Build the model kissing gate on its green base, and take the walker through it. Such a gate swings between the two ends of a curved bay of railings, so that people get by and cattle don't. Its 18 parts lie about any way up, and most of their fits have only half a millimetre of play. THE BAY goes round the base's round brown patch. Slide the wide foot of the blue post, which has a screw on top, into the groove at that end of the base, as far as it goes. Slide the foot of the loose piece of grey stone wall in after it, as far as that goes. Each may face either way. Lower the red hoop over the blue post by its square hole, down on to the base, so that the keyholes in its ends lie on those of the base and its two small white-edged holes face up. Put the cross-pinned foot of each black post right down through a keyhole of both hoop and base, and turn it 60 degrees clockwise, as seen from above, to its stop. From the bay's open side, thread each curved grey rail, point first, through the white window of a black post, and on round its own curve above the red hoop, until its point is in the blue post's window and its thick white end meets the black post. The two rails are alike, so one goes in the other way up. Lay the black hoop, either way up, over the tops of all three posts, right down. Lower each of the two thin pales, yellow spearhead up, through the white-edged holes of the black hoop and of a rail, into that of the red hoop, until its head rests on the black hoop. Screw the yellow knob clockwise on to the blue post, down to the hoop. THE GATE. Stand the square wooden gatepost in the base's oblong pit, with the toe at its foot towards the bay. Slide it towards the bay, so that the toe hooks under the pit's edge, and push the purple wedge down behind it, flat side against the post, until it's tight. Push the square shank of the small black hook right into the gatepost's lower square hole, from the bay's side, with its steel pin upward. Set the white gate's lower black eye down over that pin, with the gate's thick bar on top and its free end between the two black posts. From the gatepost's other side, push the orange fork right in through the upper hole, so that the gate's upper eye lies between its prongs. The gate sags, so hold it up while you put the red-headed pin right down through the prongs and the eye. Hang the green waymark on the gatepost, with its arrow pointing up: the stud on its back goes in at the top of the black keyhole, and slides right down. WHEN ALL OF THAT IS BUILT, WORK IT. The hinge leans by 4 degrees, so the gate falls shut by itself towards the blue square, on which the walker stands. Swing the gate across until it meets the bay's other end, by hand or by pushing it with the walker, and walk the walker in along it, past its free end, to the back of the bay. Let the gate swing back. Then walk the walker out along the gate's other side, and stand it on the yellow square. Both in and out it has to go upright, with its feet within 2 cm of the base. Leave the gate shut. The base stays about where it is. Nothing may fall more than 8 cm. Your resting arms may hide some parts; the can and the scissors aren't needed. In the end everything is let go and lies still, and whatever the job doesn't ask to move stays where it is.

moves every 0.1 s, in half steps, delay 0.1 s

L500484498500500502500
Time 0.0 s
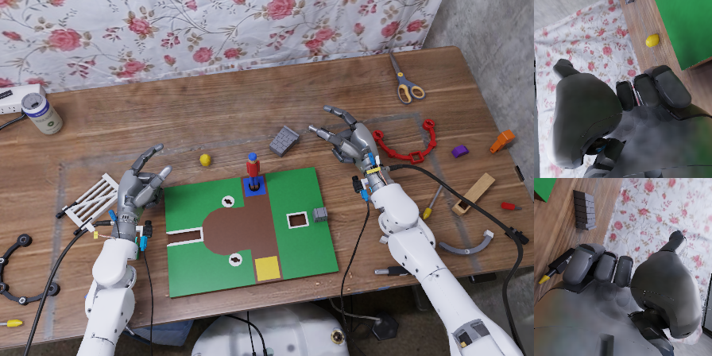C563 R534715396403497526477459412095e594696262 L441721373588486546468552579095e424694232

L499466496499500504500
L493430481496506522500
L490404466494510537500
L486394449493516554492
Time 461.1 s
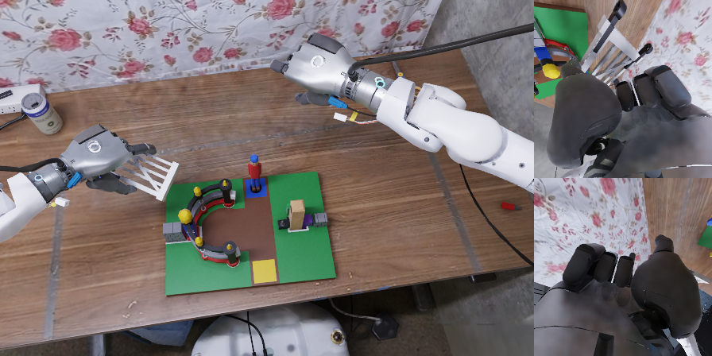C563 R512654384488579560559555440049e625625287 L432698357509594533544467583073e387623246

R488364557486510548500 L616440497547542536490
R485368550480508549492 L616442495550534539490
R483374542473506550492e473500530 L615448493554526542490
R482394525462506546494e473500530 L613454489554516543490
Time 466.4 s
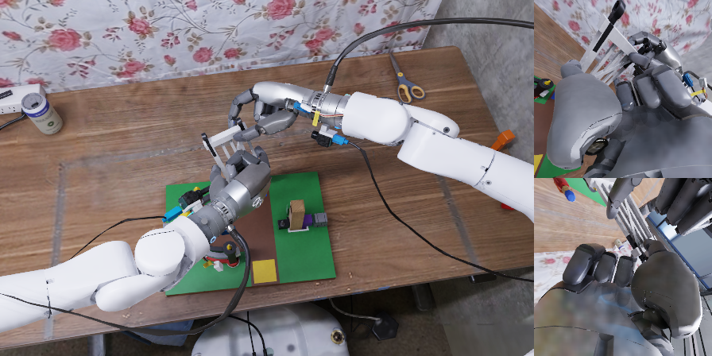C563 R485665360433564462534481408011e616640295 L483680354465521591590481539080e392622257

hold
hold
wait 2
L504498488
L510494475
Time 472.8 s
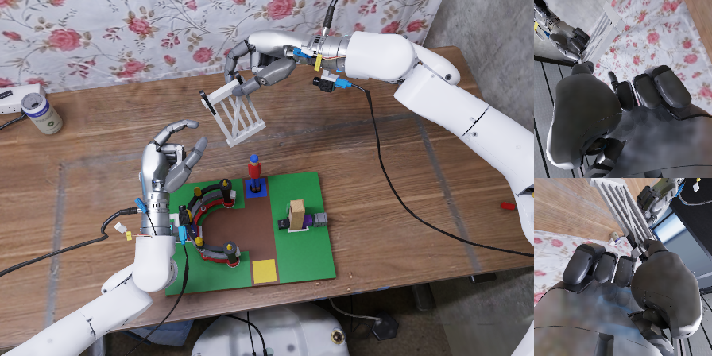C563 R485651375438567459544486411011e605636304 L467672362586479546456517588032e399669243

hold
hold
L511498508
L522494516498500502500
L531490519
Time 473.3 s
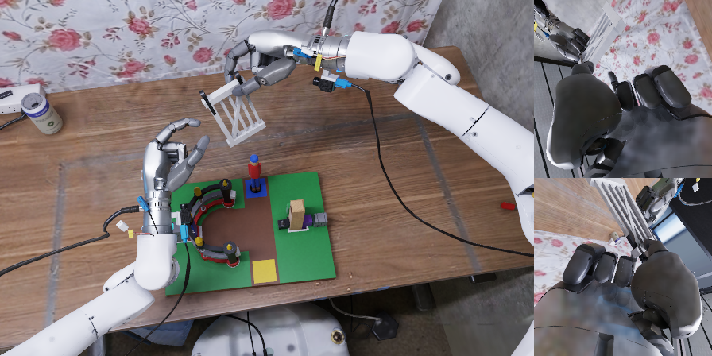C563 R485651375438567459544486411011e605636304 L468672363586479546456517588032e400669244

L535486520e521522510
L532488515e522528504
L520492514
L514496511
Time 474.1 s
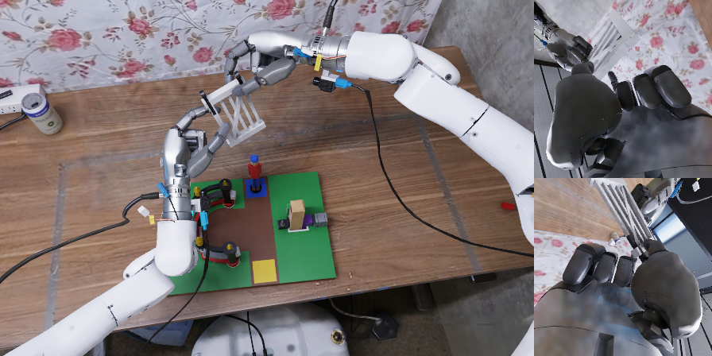C563 R485651375438567459544486411011e605636304 L477669368586480546457517588032e405674248

hold
hold
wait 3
L500504498
L498504498
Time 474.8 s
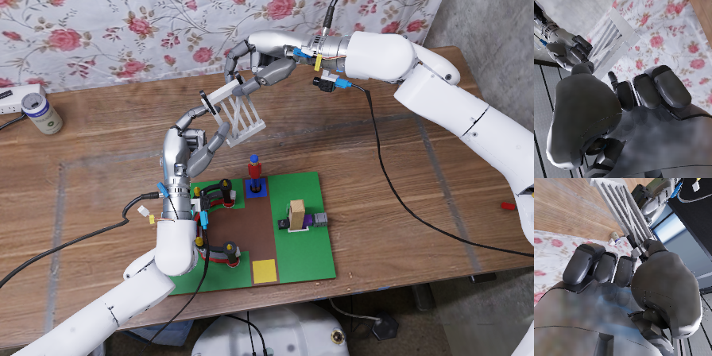C563 R485651375438567459544486411011e605636304 L477669368586480547456517588032e406675247

L498502498500500500470
L500502500500500500470e503508494
L500502500500500500492e503508494
L498502500500500500492
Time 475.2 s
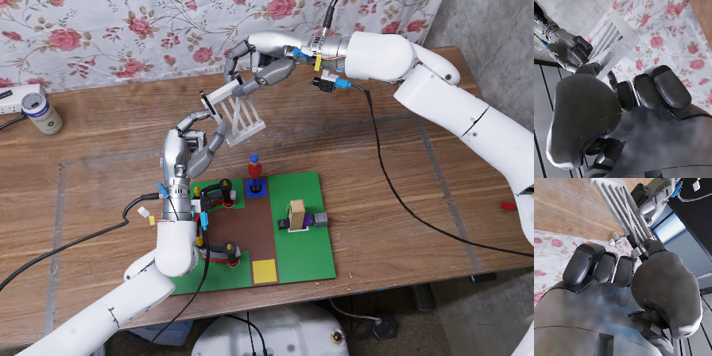C563 R485651375438567459544486411011e605636304 L477669368586479546457517588011e406675246

L498502502500500500492
hold
hold
hold
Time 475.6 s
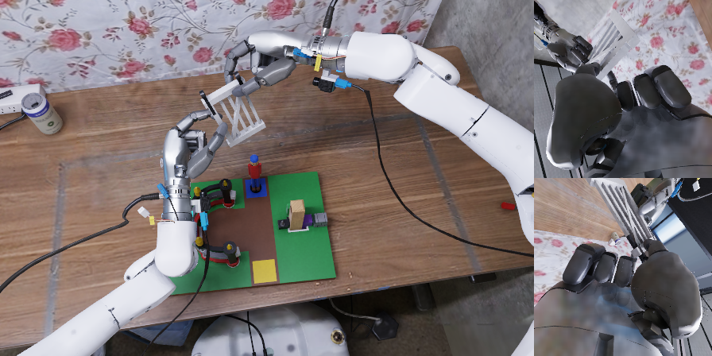C563 R485651375438567459544486411011e605636304 L477669368586479546457517589011e406676246

hold
R500498500500500500518
R500498500500500500518
R500498500500500500512
L502496498
L502496498
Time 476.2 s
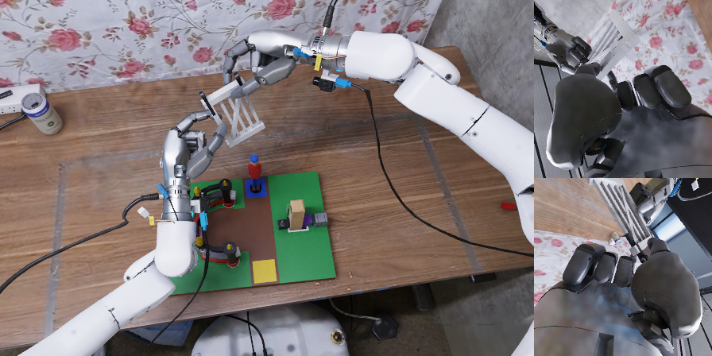C563 R485651375438567459544486411023e605635304 L477670368586480546457517588011e406676246

L500496498
hold
R509492508
R518482513
R527466521
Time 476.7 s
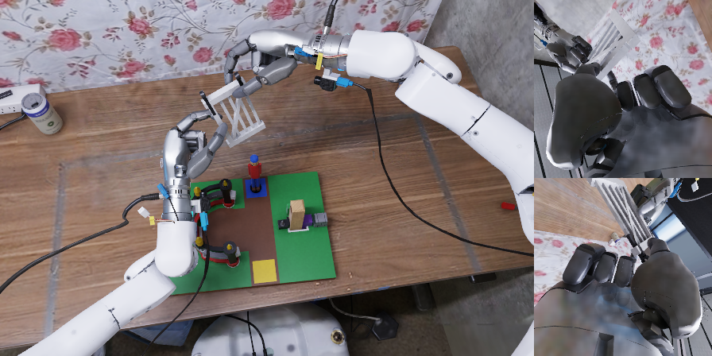C563 R486650375439567459544486411023e605635304 L477670368586479546457517588011e406676246

R533460524
R527468523
R520478515
R509490506
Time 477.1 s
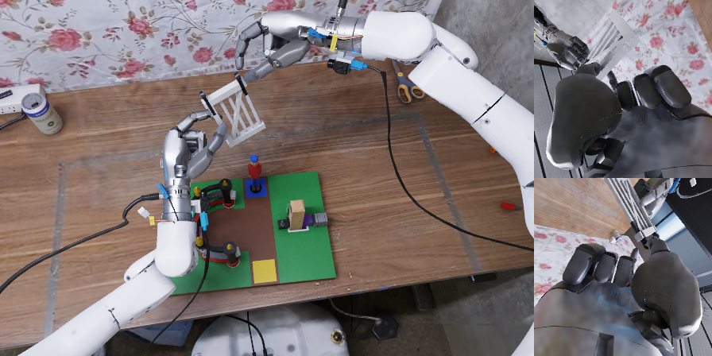C563 R491644379438567459544486411023e605633304 L477670368586479546457517588011e406676246

R504496503
hold
hold
R502484500 L498484500500502502492
R502468498498500498500 L494468497501504504492
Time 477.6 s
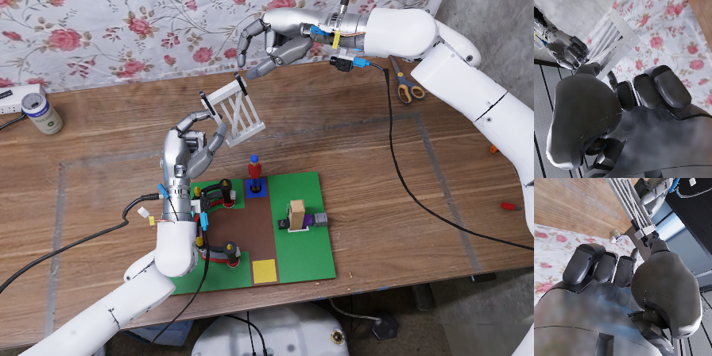C563 R491643379438567459544486411023e605632304 L477669368586480546457518588011e405675246

R520464475486504489500 L474452487509522520492
R537466451475510482500 L457448477514538535492
R545522439473512477500 L439464478518540548492
R543574436473510477500 L445482475518542552492
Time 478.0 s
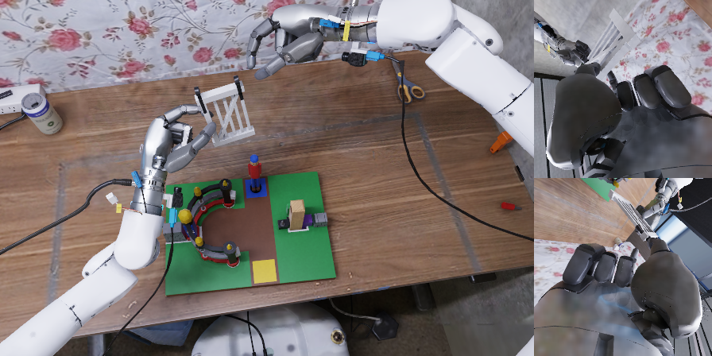C563 R496639375442567454539473412023e608626302 L473663364595490531470509595011e398666243

R536620443475508480500 L451502476515540557492
R530634452479506482500 L457510479516536562492
R525638460482504487500 L467516480516530563492e491466515
R520636467484504489500 L473518481513524565492e492464511
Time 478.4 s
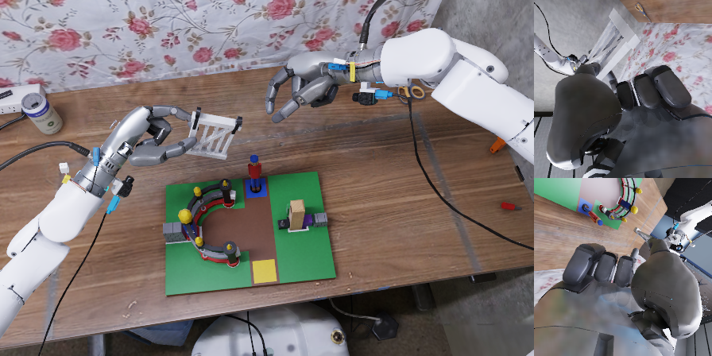C563 R504660363448566446528453416023e616628296 L465664356594534498506491599011e392654244

R517628472486504489500 L485524479511518567492
R514616478489504492500e504546490 L495528479511512569492
R511592486493502495500e501542492 L518540475509504568492
R506572487494502497500 L535546473507498568492
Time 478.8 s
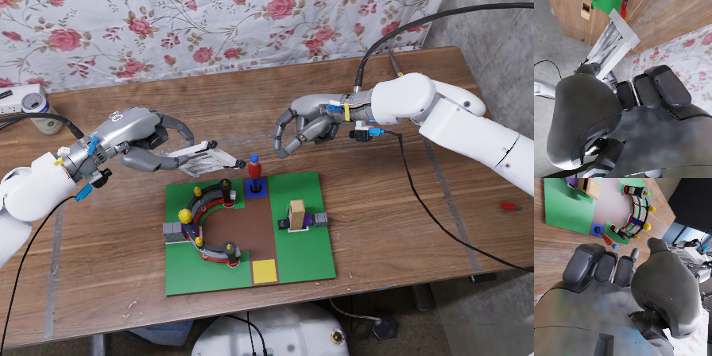C563 R507683359450565442522445419023e617635294 L462673351564576492522492597011e389646243

R501544494 L552554470502492559492
R501534494 L560558471502488551492
R501522496 L561568474499484542492
R502512498 L563572474498482534492e519550530
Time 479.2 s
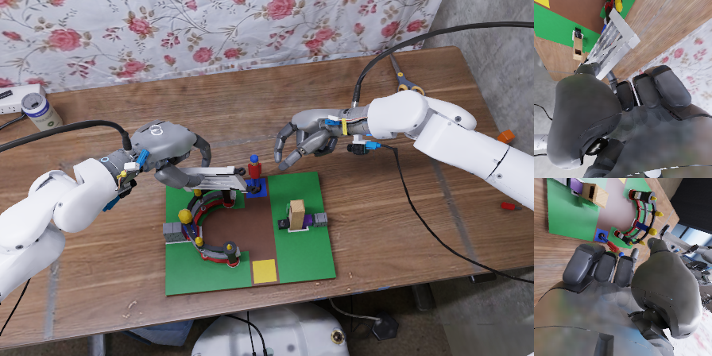C563 R507691357450564442521444420023e618639293 L469686348527596498514498599011e388642240

R500506500 L569584475497480528492e533574546
R500504500 L571594477496478524492
R500504500 L566602481495480517492
R500506500 L561610478492482511492
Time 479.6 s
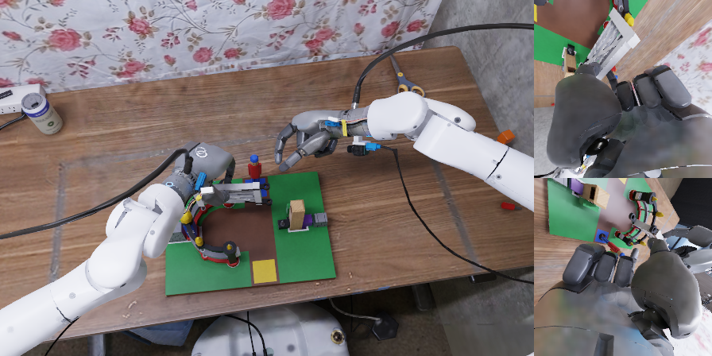C563 R508692358450564442521444420023e618639293 L480702346505600501498499600011e394654249

R500504498 L540600480493488507492
L525584486493492505492
L509560495497494504492
L505544497
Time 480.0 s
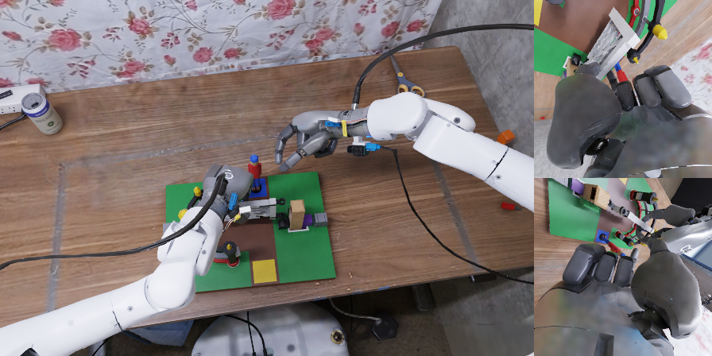C563 R508692358450564442521444420023e618639293 L488719344501600499490501599011e403665255

L501526496
L500512498
hold
hold
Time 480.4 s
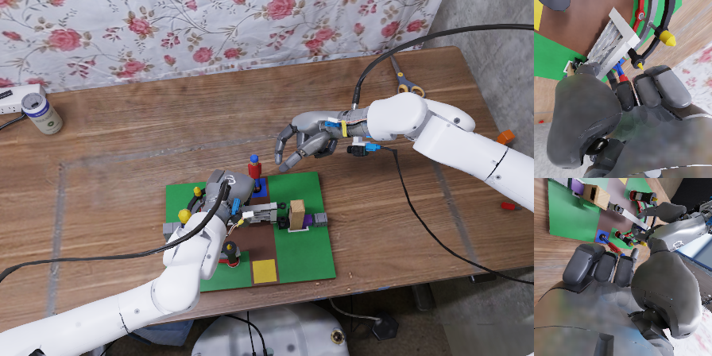C563 R508692357451564442521444420023e618639293 L488723344500600499489501599011e404667255

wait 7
L502504500
L502508500502502502492
L502510500
L500512498
L500512498
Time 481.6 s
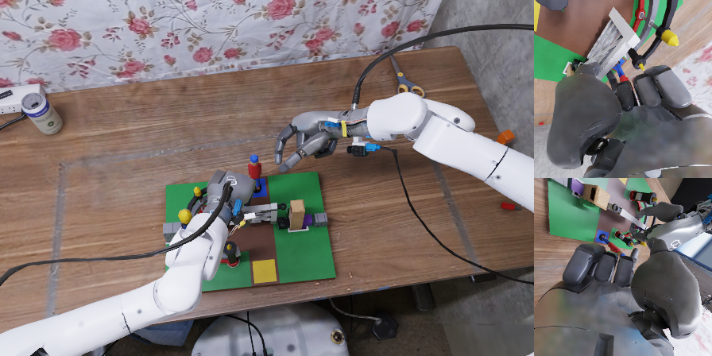C563 R508692357451564442521444420023e618639293 L488724344499600499490501599011e405668255

L500512498
L500512498
L500506498
hold
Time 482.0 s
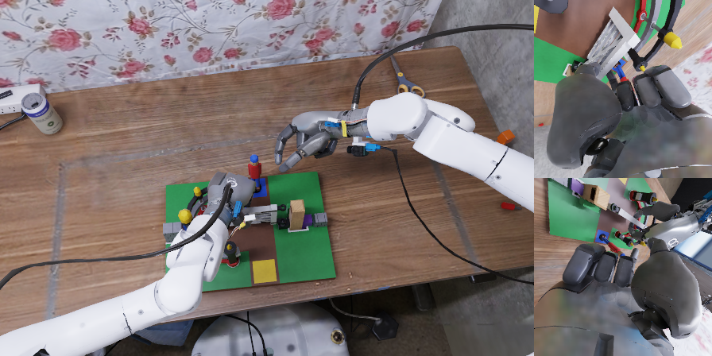C563 R508692357451564442521444420023e618639293 L488726344499600499490500599011e405668255

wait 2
L502504498
L502506498
L502510498
L502514498
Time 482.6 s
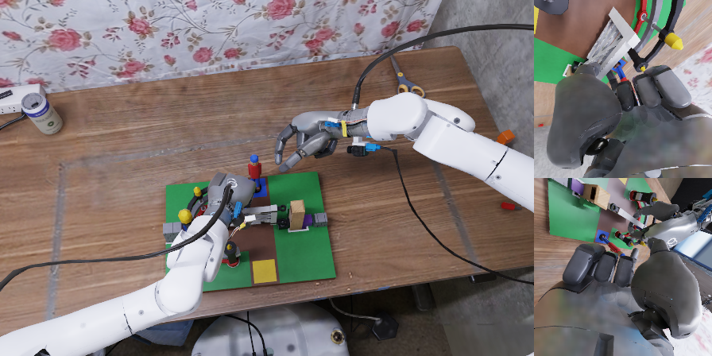C563 R508692357451564442521444420024e618639293 L488727344499600500490500599011e405668255

L500514498
L500512498
L500506500
hold
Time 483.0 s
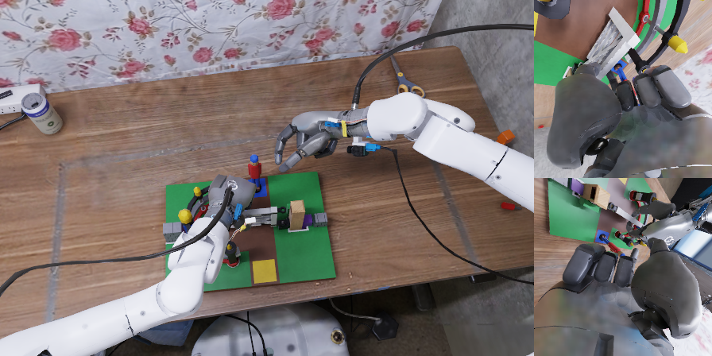C563 R508692357451564442521444420024e618639293 L488729344499600499490500599011e405669254

hold
hold
hold
L502498500
L502496500
L502496500
L500496500
hold
hold
hold
hold
hold
L500500500
hold
L500502500
L500504500
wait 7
